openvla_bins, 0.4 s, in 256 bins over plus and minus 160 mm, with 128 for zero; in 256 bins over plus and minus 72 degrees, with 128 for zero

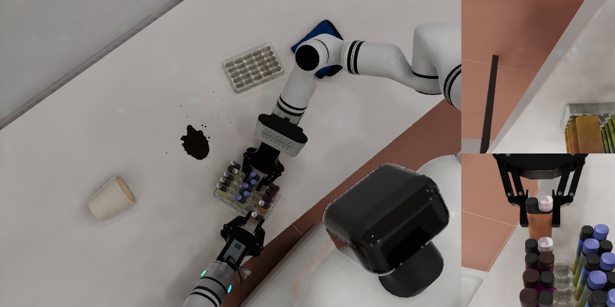R 51 59 1207, -33 73 59, -86 -50 13, 26. L 47 139 1133, 43 -56 70, -85 -51 12, 21. Camera 1203, 0 -26 -97

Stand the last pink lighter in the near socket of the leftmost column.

128 128 128 128 128 128 109 129 128 128 128 129 128 0
